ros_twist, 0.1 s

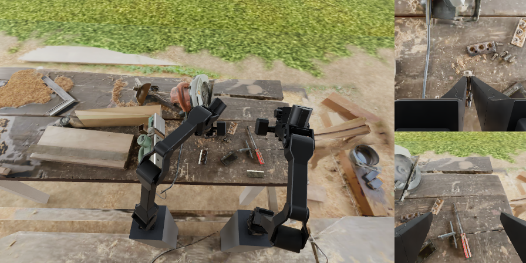R 345 -276 290, 77 -1 -64, -3 -100 -1, 86. L 369 10 165, 38 2 -93, 4 -100 -1, 5. Camera -134 17 965, 53 2 -85, 5 -100 1

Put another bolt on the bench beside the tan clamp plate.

right_twist: {linear: {x: 0.045, y: 0.064, z: -0.057}, angular: {x: 0.01, y: 0.04, z: 0.12}}
right_gripper: {position: 0.086}
left_twist: {linear: {x: 0.006, y: 0.194, z: 0.077}, angular: {x: -0.07, y: -0.02, z: -1.10}}
left_gripper: {position: 0.000}
